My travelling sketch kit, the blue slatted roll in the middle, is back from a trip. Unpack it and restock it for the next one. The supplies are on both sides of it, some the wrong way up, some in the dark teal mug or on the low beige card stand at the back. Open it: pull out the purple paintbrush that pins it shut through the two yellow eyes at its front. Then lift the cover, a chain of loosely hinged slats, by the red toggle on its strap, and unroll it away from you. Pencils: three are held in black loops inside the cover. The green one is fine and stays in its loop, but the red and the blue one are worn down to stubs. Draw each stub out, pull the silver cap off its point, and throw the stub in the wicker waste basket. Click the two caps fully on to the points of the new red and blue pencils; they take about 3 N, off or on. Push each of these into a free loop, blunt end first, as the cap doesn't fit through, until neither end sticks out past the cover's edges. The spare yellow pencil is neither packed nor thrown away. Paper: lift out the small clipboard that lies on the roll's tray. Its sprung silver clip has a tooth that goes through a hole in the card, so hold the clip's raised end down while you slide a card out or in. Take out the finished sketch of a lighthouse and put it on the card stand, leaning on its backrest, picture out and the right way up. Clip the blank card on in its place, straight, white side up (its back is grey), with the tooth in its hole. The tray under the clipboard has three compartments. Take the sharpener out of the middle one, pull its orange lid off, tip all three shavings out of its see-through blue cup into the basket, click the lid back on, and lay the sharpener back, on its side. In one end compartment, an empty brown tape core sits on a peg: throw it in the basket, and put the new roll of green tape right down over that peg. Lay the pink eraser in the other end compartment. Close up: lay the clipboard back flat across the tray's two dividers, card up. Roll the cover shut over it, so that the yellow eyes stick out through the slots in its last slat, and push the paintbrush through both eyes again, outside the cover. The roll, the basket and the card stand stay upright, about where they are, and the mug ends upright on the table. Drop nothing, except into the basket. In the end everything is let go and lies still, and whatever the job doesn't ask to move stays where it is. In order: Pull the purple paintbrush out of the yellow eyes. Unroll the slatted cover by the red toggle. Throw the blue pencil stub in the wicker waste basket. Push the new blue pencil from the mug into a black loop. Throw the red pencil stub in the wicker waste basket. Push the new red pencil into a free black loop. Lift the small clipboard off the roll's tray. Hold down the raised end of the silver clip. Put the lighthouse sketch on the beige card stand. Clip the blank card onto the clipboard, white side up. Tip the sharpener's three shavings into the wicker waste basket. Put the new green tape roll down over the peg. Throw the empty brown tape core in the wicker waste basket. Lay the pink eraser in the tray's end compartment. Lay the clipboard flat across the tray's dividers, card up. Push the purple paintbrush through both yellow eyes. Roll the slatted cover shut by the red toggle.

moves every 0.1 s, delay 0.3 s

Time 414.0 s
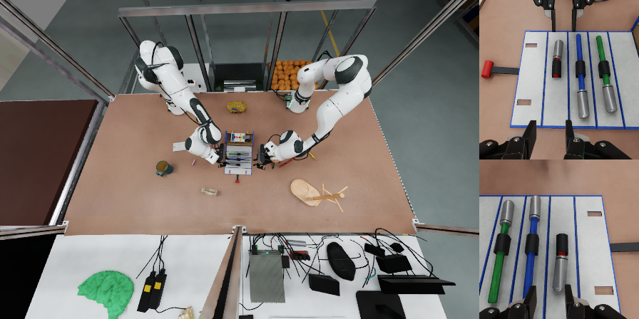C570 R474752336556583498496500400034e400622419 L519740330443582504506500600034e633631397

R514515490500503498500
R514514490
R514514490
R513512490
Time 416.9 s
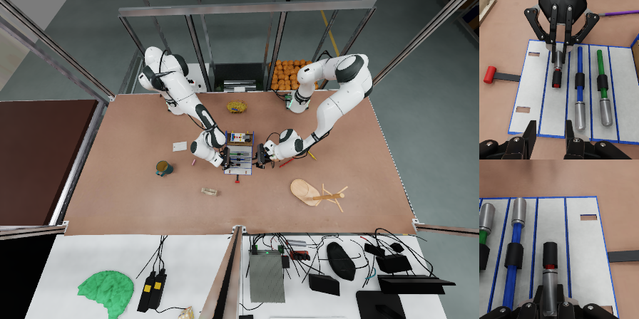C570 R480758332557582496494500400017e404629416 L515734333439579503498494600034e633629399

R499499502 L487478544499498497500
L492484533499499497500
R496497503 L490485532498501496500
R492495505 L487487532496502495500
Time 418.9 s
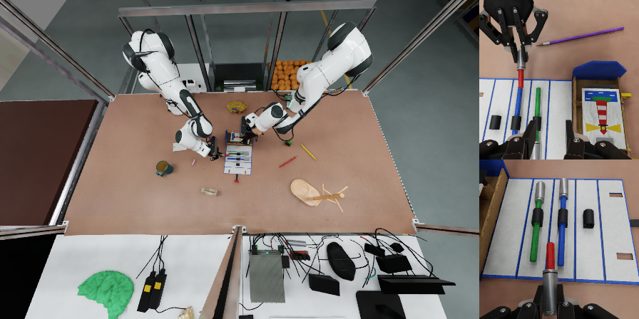C570 R458745350553585503501503400017e391610428 L496720364450587503506500600034e618610416

R478471529501498505490
R483475523501499504490
R489470524501499504490
R493466525500498504490
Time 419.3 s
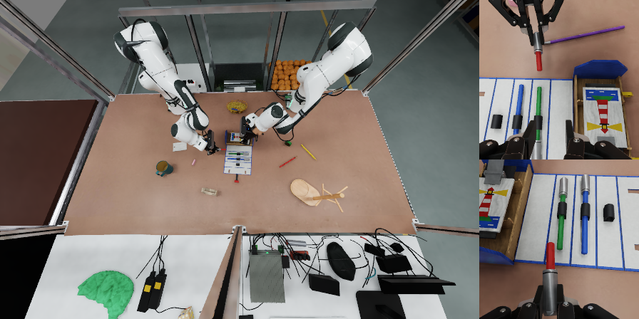C570 R452740359550586506504505400017e385603435 L497720364450587503506500600034e618610416

R496462527500498505490
R512462520499500501490
R526463511498502498490
R538467503497503496490
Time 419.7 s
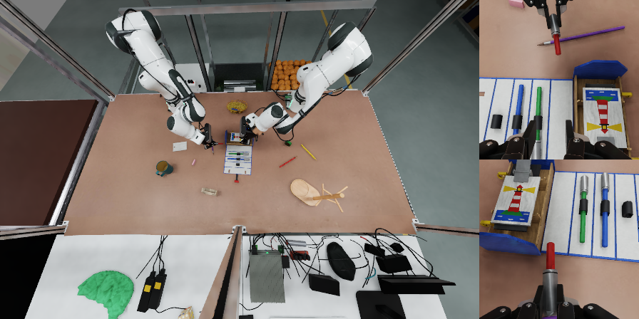C570 R448733368547588510507507401017e378598443 L496719364450587503506500600034e618610416

R533476497497503497490
R539486489497505496490
R546493481496507495490
R552496476495508494490
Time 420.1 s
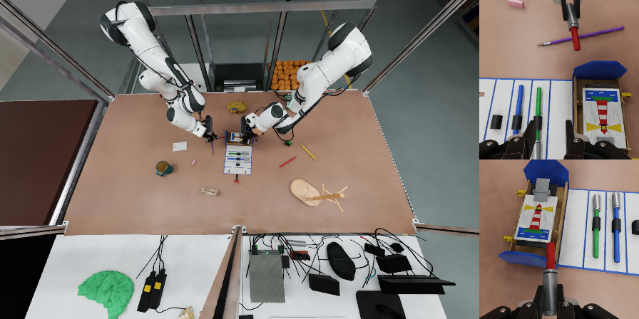C570 R454724375549586510508507401017e374596449 L496719364450587503506500600034e618610416

R547500475495506495490
R543510472495506496490
R537517470495505496490
R533520469495505496490
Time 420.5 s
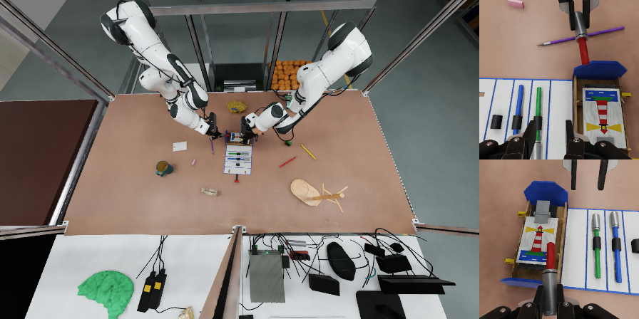C570 R464721375555583507503506400017e376596449 L496719364450587503506500600034e618610416

R530520470495505497490
R528517471495504498490
R526513473495504498490
R525511475496504498490
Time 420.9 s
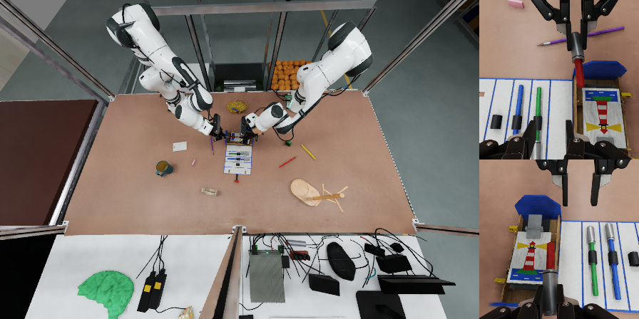C570 R470724373559581503499505400017e380598447 L496719364450587503506500600034e618610416

R524509476496503498490
R522510476496503498490
R522510476496503498490
R520509477496503499490
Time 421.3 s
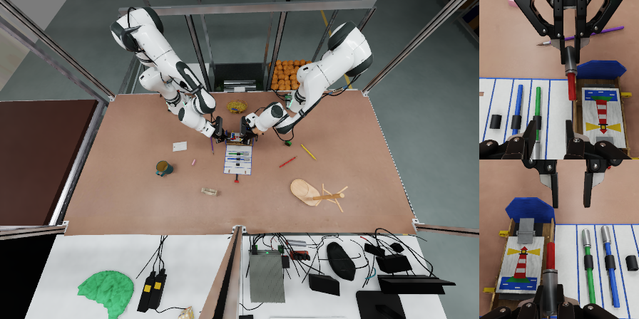C570 R473727371561580501497504400017e384599444 L497720365450587503506500600034e618610416

R517508478496503500490
R516506478496502500490
R515505479496502500490
R514504480496502500490
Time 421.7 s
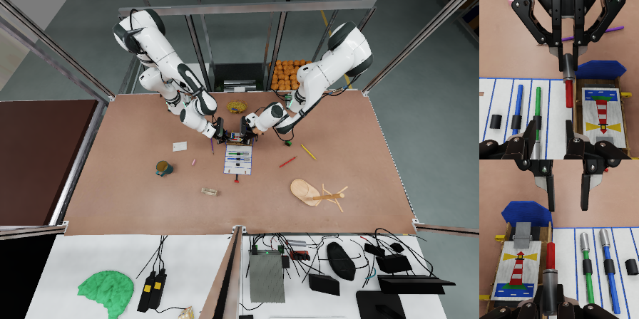C570 R475728371562579500496504400017e385600443 L497719365450587503506500600034e618610416

R514505480496502500490
R513505482497501500490
R510504486
R506502490
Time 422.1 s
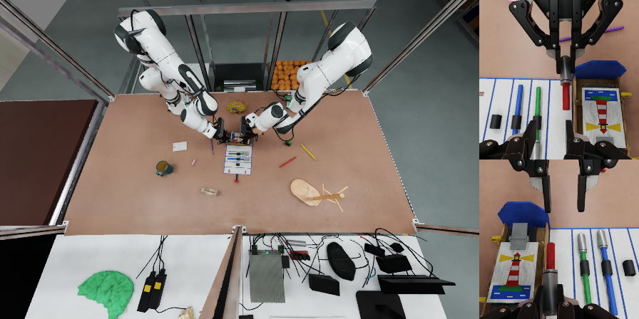C570 R476729369562579498494502400017e387601442 L497719365450587503506500600034e618610416

R502500494
R500497498
R499496501
R499496503
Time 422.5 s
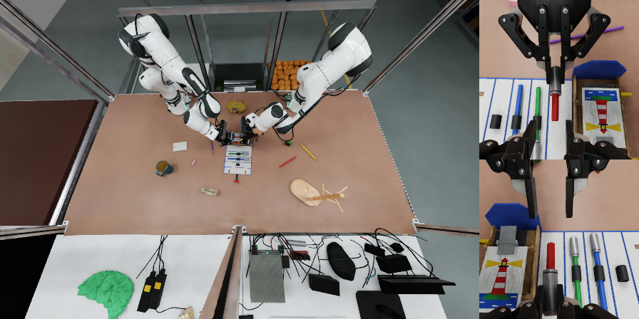C570 R479731365561579496494500400017e389603440 L497719365450587503506500600034e618610416

R498496504
R498496504
R498496503
R498496503
R498496503
R498496503
R497497503
R497498504
R497500504
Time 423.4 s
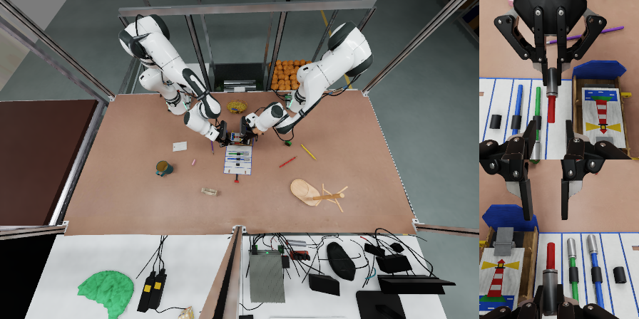C570 R479730365562579496494500400017e389603439 L496720365450587503506500600034e618610416

R497501504
R498501503
hold
hold
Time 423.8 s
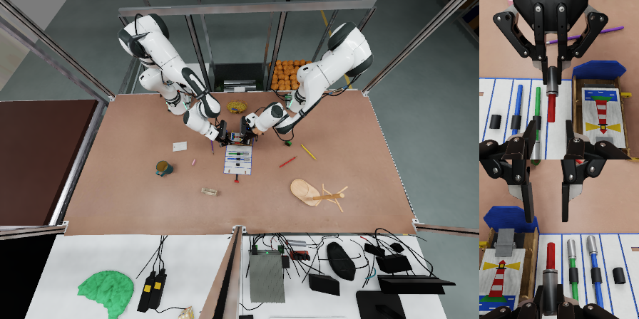C570 R479730365562579496494500400017e389603440 L496720365450587503506500600034e618610416

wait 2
L492509498
L483519496500499500500
L478527497
L475531497
L477526498
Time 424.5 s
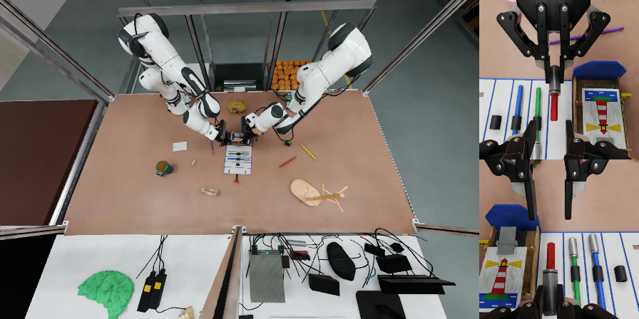C570 R478730365562579496494500400017e389603440 L496721365450586503506500600034e617611414

L482520496
L488512495
L494507495
L496503494
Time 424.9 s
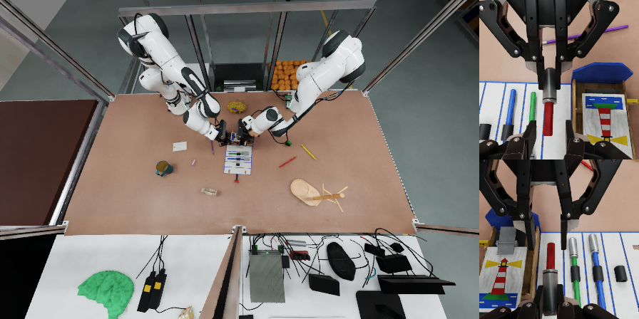C570 R478730365562579496494500400017e389603440 L490729366449586504506499600034e613614411

L498501494
L498501494
L498501494
L498501494499500498465
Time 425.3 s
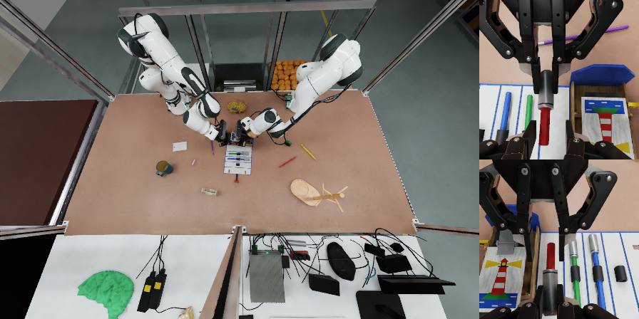C570 R478730365562579496494500400017e389603440 L489731367449586504506499600034e611616409

L498501494499500498465
L498500494499500498467
L498500496499500499485
L499500499500500499490
L500500500500500499490
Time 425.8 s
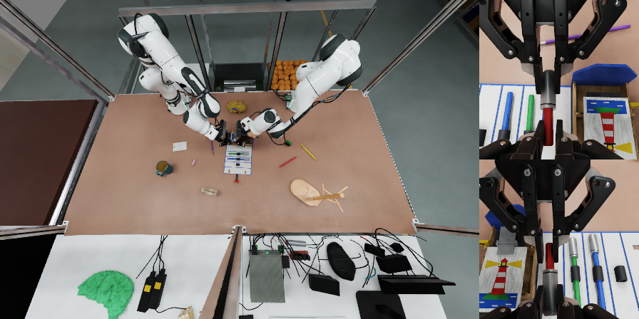C570 R478730366562579496494500400017e389603440 L489731365449586503506500600010e611616409

R502499500 L501500500500500499490
R502499500
R502499500
R502499500
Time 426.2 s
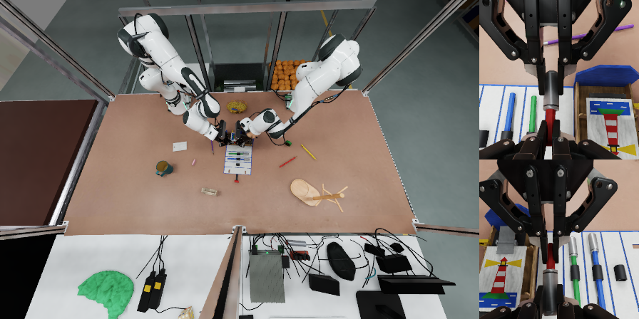C570 R478730365561579496494500400017e389603440 L488731365450586503506500600010e610616409

R502499500
R502499500 L505500500
R502499500 L509499500
R502499500 L517498501
R502499500 L526497503
R502500500 L535497502
L543498502
R498502500 L548501499
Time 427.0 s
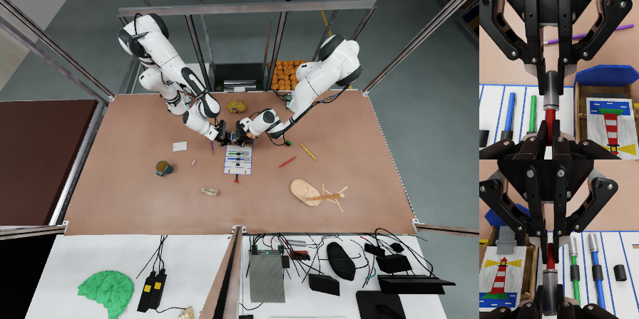C570 R478730365562579496494500400017e389603440 L489731365450586503506500600010e611616409

R495505500 L551504496
R494505500 L546504496498500497490
R494505500 L538503498497499495490
R495504501 L521501516499498494490
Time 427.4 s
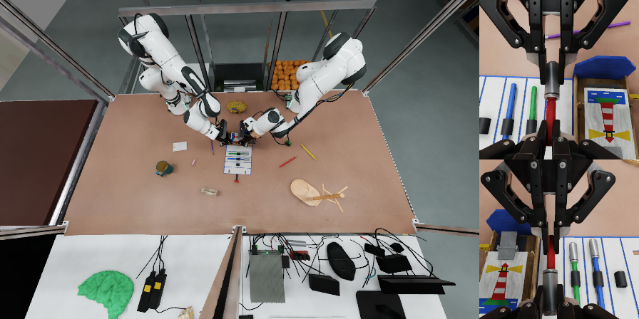C570 R480728365562578496495500400017e389603440 L496730365450586504505499600010e616615410

R497503500 L506500533502497493490
R498502500 L501500547504493490490
R498501499 L501500554504491487490
R499501499 L504499551503489486490
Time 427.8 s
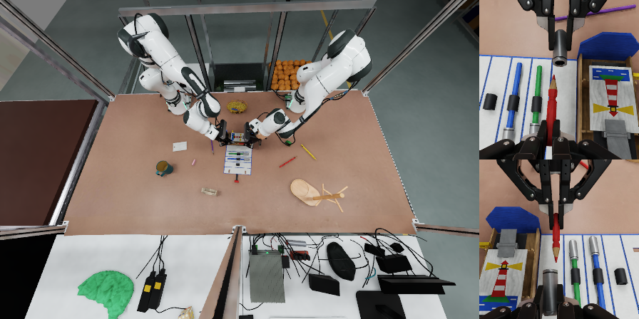C570 R479729366562578497494500400017e389603440 L503732365453588503503498600010e617612413

L507499549503488485490
L508499547503487485490
L509499543503488486490
L505500543502488488490
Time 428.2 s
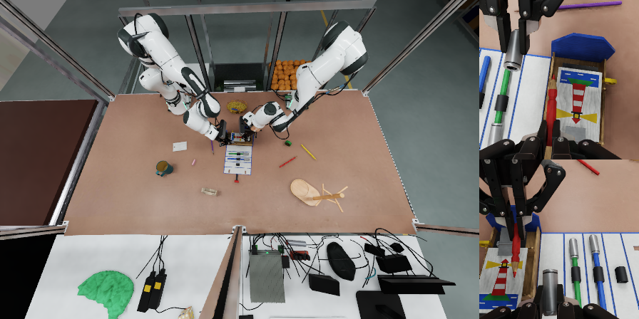C570 R479730366562579497494500400017e389603440 L499733381463593505494492599010e610608420

L502501544502488489490
L500502543501489491490
L496502543499490494490
L493502541497490496490
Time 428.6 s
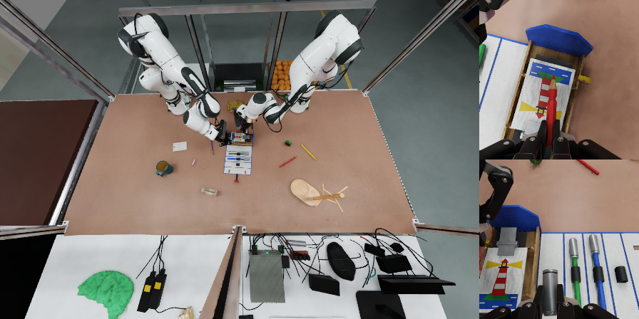C570 R479730366562579497494500400017e389603440 L497733394475597505481490598010e603604429

L492503541496491498490
L498503528496494499490
L495502527495494500490
L492502527495493500490
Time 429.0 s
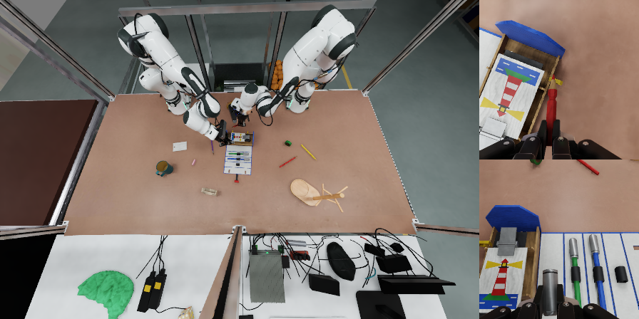C570 R479730366562579497494500400017e389603440 L493733406479598503471491595010e599602434

L487502533495491501490
L490501527496494501490
L489499529496494502490
L489499530496493502490
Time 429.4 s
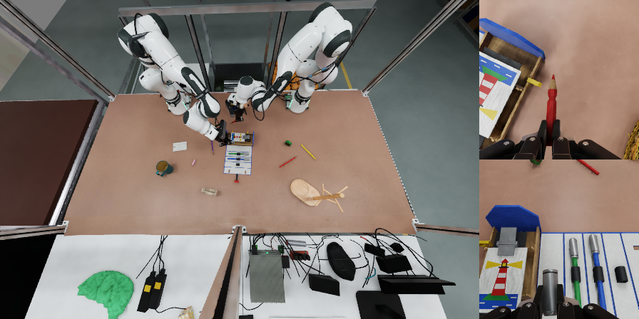C570 R479730366562579497494500400017e389603440 L488734417481598497462496592010e594602438

L487500535495491502490
L491500527496494501490
L496501531497492501490
L502502533497489501490
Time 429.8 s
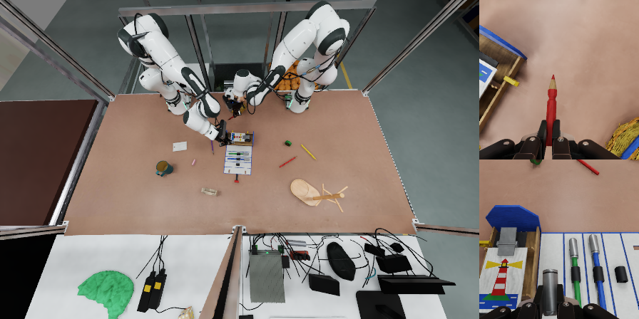C570 R479730366562579497494500400017e389603440 L483734427481598491455499589010e591602442

L506503532497488501490
L513504537497486501490
L520504539498484501490
L524504535498485501490
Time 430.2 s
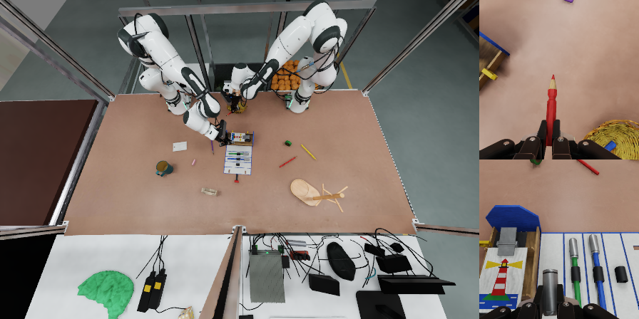C570 R479730366562579497494500400017e389603440 L480734438479597486445500584010e588602446

L531504534498485501490
L535505533497484501490
L537505532497484501490
L536506530497485500490
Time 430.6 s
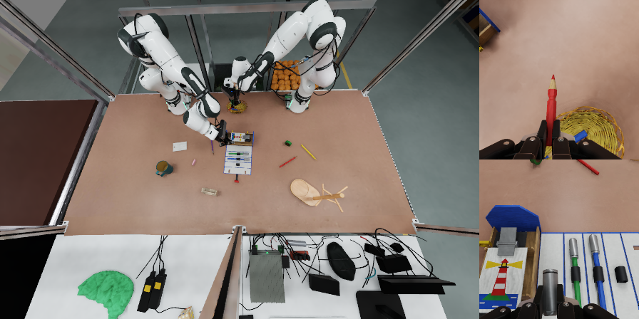C570 R479730366562579497494500400017e389603440 L481735451480596482432499573010e587601451

L533507525498488500490
L529507519498490500490
L526507515498492500490
L521506508498495500490
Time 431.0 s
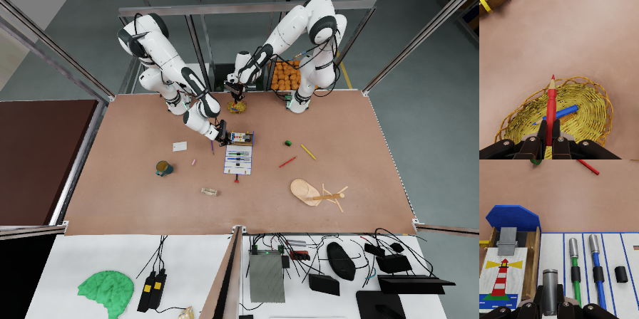C570 R479730366562579497494500400017e389603440 L488737462482596477421499561010e588600456

L518508504
L515510500
L514513499
L514515499
